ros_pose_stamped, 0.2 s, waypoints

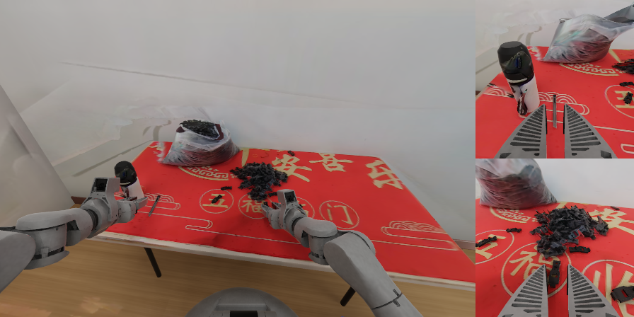R 430 -103 18, 81 22 -54, 26 -97 0, 37. L 370 368 109, 82 0 -57, -1 -100 0, 32. Base. Camera -117 24 605, 84 0 -55, 0 -100 1
right_pose: {position: {x: 0.4300, y: -0.1029, z: 0.0180}, orientation: {x: -0.869, y: -0.115, z: -0.476, w: 0.065}}
right_gripper: {position: 0.0375}
left_pose: {position: {x: 0.3700, y: 0.3685, z: 0.1091}, orientation: {x: -0.885, y: 0.004, z: -0.466, w: 0.001}}
left_gripper: {position: 0.0318}
base: {forward: 0.0000, left: 0.0000, turn_left: 0.000}

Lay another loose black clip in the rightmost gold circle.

right_pose: {position: {x: 0.4316, y: -0.1014, z: 0.0175}, orientation: {x: -0.869, y: -0.116, z: -0.477, w: 0.066}}
right_gripper: {position: 0.0000}
left_pose: {position: {x: 0.3699, y: 0.3685, z: 0.1090}, orientation: {x: -0.885, y: 0.004, z: -0.466, w: 0.001}}
left_gripper: {position: 0.0330}
base: {forward: -0.0001, left: 0.0001, turn_left: -0.001}
